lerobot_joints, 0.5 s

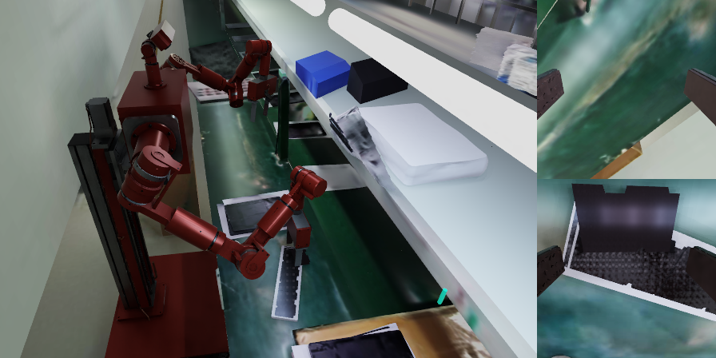R joints 146 -78 -118 -80 38 125 27, 388 -268 39, -1 0 -100, 8 -100 0, 93. L joints -140 -66 117 -112 -72 141 -22, 359 410 212, -12 -3 -99, -64 -76 10, 94. Camera 184 -1124 925, 12 82 -56, 99 -14 0
{"right_j1.pos": 146.0, "right_j2.pos": -78.0, "right_j3.pos": -118.3, "right_j4.pos": -80.0, "right_j5.pos": 37.6, "right_j6.pos": 124.9, "right_j7.pos": 26.5, "right_grip.pos": 99, "left_j1.pos": -140.4, "left_j2.pos": -65.8, "left_j3.pos": 116.9, "left_j4.pos": -112.4, "left_j5.pos": -72.0, "left_j6.pos": 140.6, "left_j7.pos": -22.0, "left_grip.pos": 100}

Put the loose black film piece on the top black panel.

{"right_j1.pos": 146.6, "right_j2.pos": -78.3, "right_j3.pos": -118.9, "right_j4.pos": -77.3, "right_j5.pos": 37.2, "right_j6.pos": 123.0, "right_j7.pos": 25.4, "right_grip.pos": 100, "left_j1.pos": -140.4, "left_j2.pos": -65.8, "left_j3.pos": 116.9, "left_j4.pos": -112.4, "left_j5.pos": -72.0, "left_j6.pos": 140.6, "left_j7.pos": -22.0, "left_grip.pos": 100}
